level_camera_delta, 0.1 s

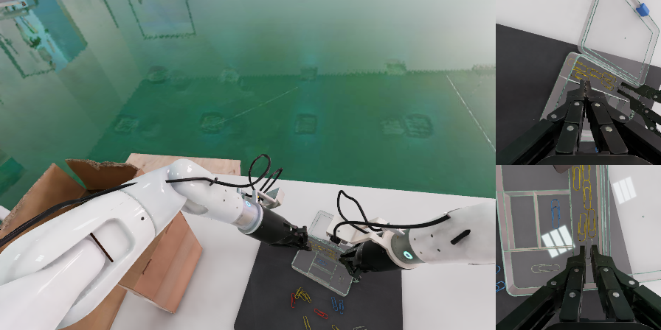R 171 692 241, -22 94 26, 57 -9 82, 7. L 80 677 274, 57 82 4, 82 -57 -4, 0. Camera 713, -9 76 65, 99 12 0

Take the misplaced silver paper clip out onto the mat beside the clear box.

R500500500500500500493 L496504498500500502500
